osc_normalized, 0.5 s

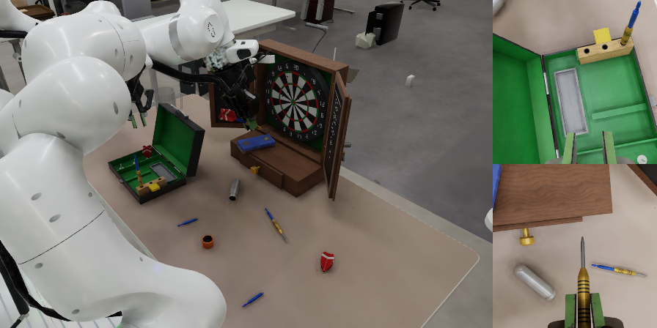R 505 -44 223, 22 -30 -93, -4 -95 30, 10. L 337 252 163, -10 -53 -84, -98 20 -1, 25. Camera -81 -697 720, 54 61 -58, 75 -66 0

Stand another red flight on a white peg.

[-0.197, 0.126, -0.037, 0.203, 0.122, -0.306, 0.99, -0.089, -0.278, 0.309, 0.012, 0.000, -0.345, 0.41]
